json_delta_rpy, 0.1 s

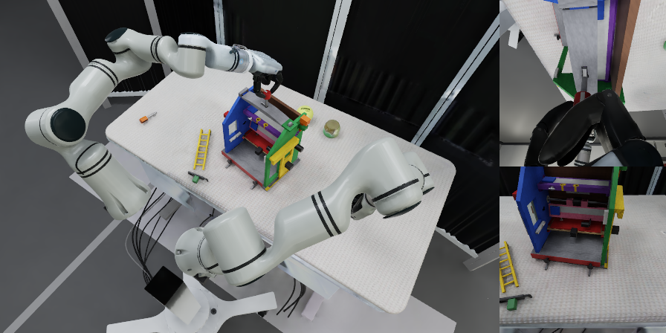R 413 -287 164, 55 82 -16, 15 -28 -95, 29, tips -17 96 111, -32 121 134, -29 87 77, -41 86 60, -60 81 54. L 457 8 316, -19 -44 -88, 96 -25 -8, 21, tips 16 95 109, 41 113 137, 36 84 80, 48 85 63, 64 81 53. Camera -136 -338 976, 46 31 -83, 57 -82 0

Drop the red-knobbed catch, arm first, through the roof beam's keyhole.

{"right": {"grip": 0.33}, "left": {"position": {"x": 0.1, "y": 0.0, "z": -1.4}, "grip": 0.00}}
